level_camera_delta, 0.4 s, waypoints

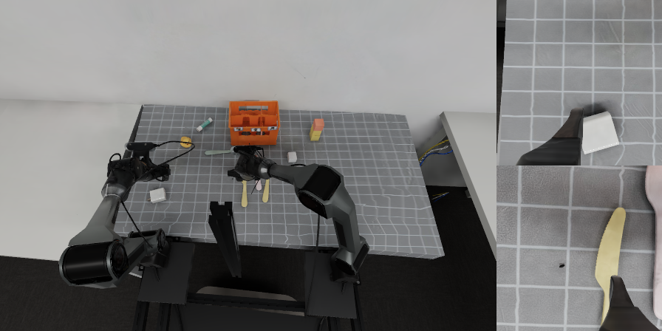R 6 894 454, 2 96 30, 100 -2 2, 34. L -313 802 419, 1 91 42, 100 0 -2, 77. Camera 941, 0 87 49, 100 -1 0

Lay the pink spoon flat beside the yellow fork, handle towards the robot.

R524475530489495501501 L499500497499499500501
